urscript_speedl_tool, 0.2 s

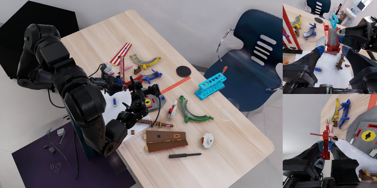R -15 948 720, -8 38 92, 33 88 -33, 14. L -72 954 716, 93 31 20, 33 -43 -84, 53. Camera 1094, 1 82 57, 100 -1 0

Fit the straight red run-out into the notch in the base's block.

speedl(in_tool([0.000, 0.000, 0.000, 0.00, 0.00, 0.00]), a=5) # right
rq_move(255) # right
speedl(in_tool([0.003, 0.003, 0.007, 0.00, 0.00, 0.00]), a=5) # left
rq_move(126) # left
